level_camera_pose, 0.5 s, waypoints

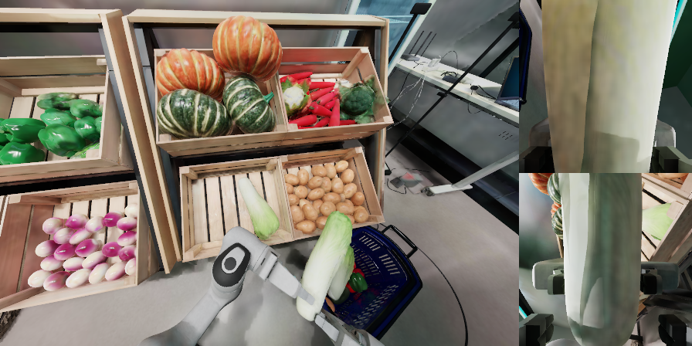R 160 546 -39, -82 0 57, 12 98 16, 78. L 143 540 1, 81 -1 -58, -12 -98 -17, 74. Camera 1160, 2 78 63, 100 -2 0
R540637240418500557512598516078 L536635250581499442488402483074

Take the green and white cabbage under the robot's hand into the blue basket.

R535636244418500558512598516078 L536635250581500442488402483032
